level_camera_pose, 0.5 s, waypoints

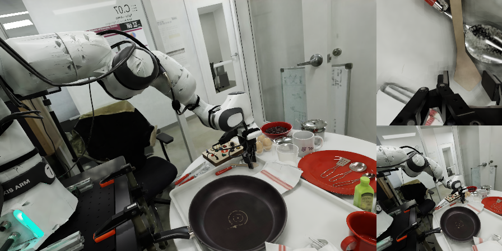R 160 528 732, 2 100 0, 55 -1 83, 48. Camera 548, -10 34 93, 96 27 0
R540632433502600500555499583048

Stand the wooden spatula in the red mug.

R540634434500600500557500582008
